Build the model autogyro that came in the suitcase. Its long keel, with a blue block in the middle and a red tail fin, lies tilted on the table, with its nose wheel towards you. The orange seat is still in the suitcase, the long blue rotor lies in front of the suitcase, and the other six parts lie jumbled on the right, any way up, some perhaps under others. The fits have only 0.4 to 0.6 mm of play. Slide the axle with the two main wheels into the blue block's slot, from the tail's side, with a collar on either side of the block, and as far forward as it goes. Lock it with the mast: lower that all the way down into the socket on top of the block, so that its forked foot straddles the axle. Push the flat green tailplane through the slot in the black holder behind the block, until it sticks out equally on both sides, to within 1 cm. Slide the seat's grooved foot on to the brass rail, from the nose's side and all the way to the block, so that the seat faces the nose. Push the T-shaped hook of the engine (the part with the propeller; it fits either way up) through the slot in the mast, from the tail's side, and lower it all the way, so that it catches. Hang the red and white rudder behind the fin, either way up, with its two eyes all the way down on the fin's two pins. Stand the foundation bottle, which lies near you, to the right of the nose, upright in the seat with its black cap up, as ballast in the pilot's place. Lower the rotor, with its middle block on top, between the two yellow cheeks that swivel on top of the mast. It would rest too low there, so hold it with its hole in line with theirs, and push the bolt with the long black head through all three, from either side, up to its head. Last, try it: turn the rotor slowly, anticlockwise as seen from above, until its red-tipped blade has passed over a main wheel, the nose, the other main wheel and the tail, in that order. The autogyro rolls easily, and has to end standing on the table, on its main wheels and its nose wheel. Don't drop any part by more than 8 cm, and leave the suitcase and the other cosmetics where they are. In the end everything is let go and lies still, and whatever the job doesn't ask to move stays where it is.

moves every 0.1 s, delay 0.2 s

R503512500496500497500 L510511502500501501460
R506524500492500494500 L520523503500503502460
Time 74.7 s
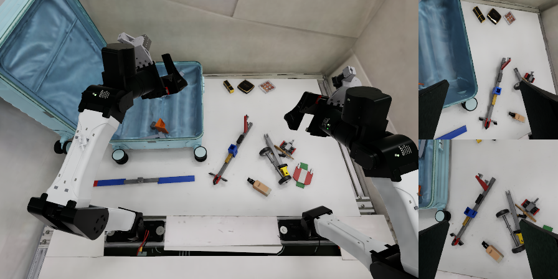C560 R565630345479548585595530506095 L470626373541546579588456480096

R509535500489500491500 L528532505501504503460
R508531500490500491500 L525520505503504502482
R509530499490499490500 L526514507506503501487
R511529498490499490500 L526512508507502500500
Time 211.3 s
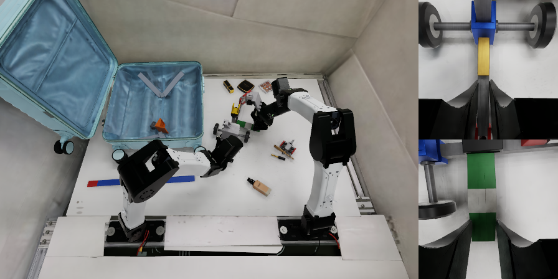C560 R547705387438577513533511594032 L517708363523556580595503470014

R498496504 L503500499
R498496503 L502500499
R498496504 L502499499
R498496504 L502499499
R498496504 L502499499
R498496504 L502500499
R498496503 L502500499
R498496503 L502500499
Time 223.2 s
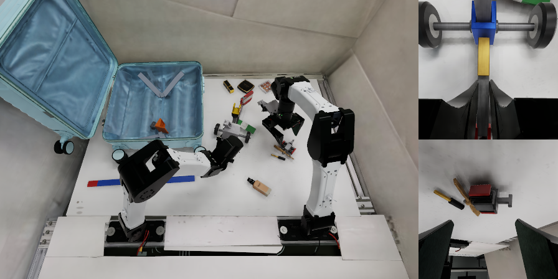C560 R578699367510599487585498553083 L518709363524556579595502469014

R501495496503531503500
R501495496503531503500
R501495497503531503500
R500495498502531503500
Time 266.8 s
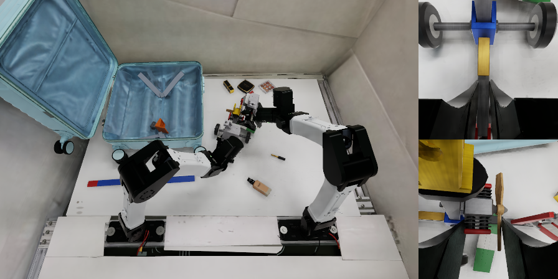C560 R530687385415541534526476594047 L518708363524555580595503469014

R504522493483498492490
R503520492486497492490
R503520491490496491490
R505519491495500492490
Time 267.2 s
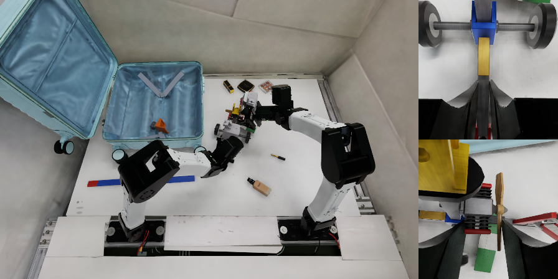C560 R529688385415545528522481596047 L518709363524556580596501470014

R505518490499502493490
R506519490500505494490
R507518490501507494490
R507519491496506495490
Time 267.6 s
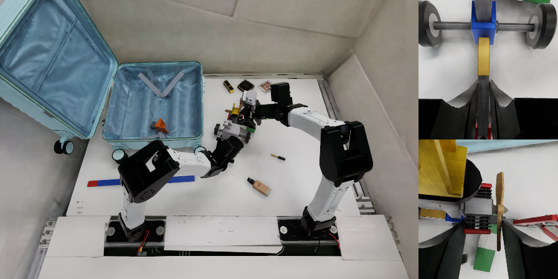C560 R529688385415545528520479596047 L518709363524556580595501470014

R508520492491505495490
R507520492489504495490
R507520492489504495490
R507520492490504495490
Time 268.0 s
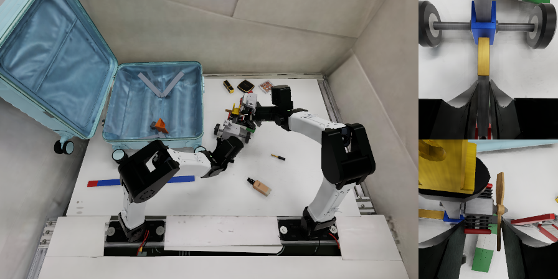C560 R529688385415544531522476595046 L518709363524556580595501470014

R507520492490504495490
R507520492490504495490
R507519492490504495490
R507519492490504495490
R507520492490504495490
R507520492490504495490
R507519492490504495490
R507520492490504495490
R507519492490504495490
R507519492490504495490
R500500500500500500490
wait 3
R500500500500500500514
R500500500500500500513
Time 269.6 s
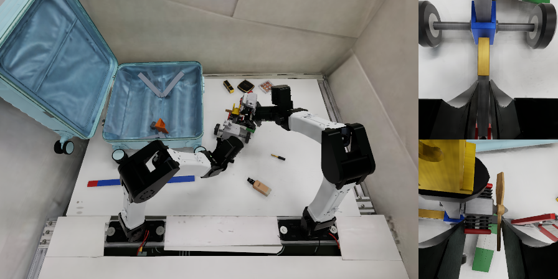C560 R529688385415544530522476595046 L518709363524556580595501470014

R500500500500500500513
R502496504
R502492505502502500500
R502493505502502500500
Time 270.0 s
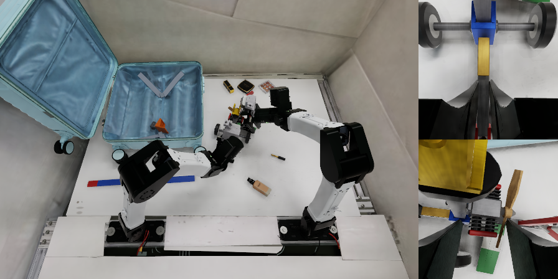C560 R528690383415545527520479596059 L518708363524556580595503469014

R502493505502502500500
R502493505502502500500
R502493505502502500500
R502493505502502500500
R502493505502502500500
R502493505
R502493505
R502493505
R502493505502502500500
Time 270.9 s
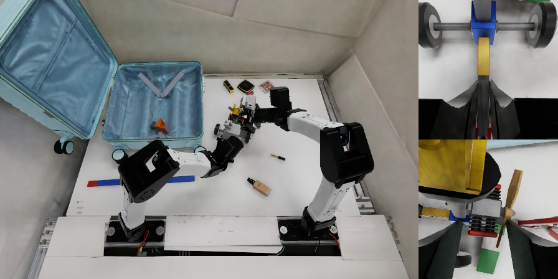C560 R528690383415545527520479596059 L518708363524556580595503469014

R502494505
R502495505
R502495505503501499500
R502496505503501499500
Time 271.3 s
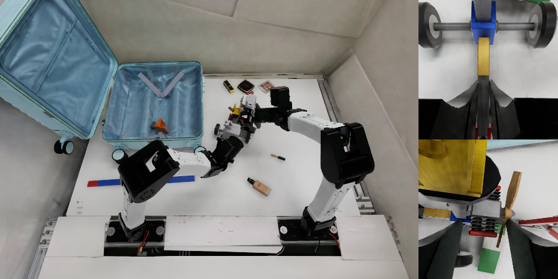C560 R528690383415545528521480596059 L518709363524556580595503469014

R502497505503501499500
R502497505503501499500
R502498505503501499500
R501499505503501499500
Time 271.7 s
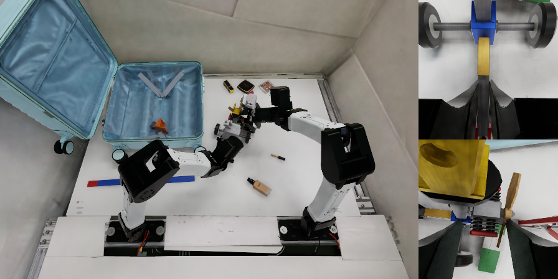C560 R528689383415545528521480596059 L518709363524556579595503469014

R502499505
R501499504
R501499504
R500499503
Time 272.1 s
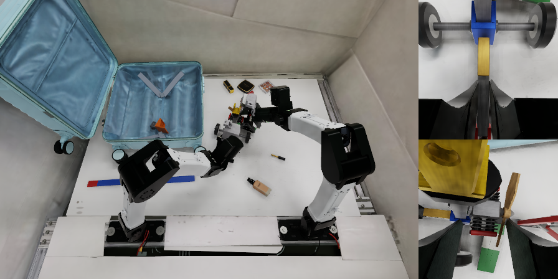C560 R529689384416545529521479595059 L518709363525556579595502469014

R500499502
hold
hold
hold
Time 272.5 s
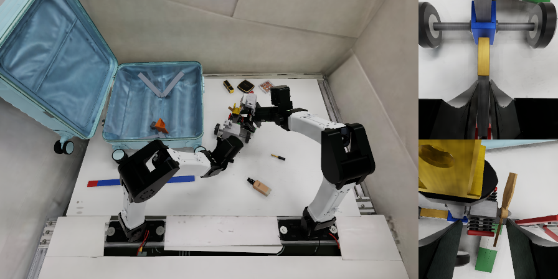C560 R529689384416545530522478595059 L518709363525556579595502469014

hold
hold
R511496496
R522492493498501501500
R534491491496503502500
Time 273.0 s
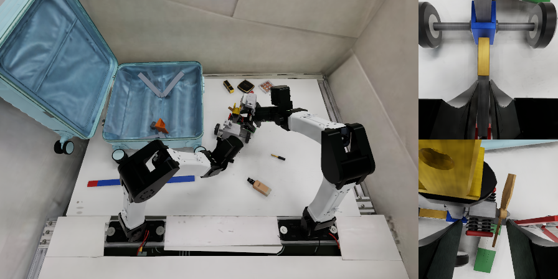C560 R529688385416545530521477595059 L518709363525556579595502469014

R541494488492505503500
R542509486487507505500
R538523483482508506500
R533539482478509508500
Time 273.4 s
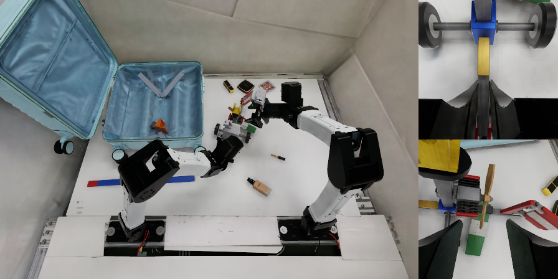C560 R540681387417542537528474592059 L518709363525556579595502469014

R527544484478509509500
R520542485480508509500
R514541487483506508500
R510539488485505508500
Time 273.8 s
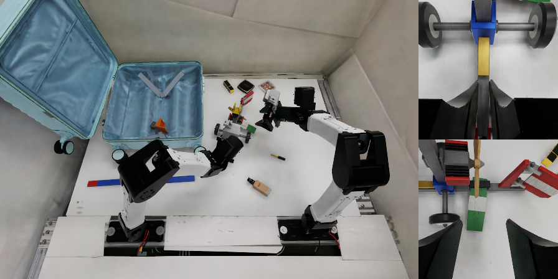C560 R550688385420544541539486591059 L518709363525556579595502469014

R508537488486504507500
R507534488487503507500
R505530488488503506500
R504528487489502506500
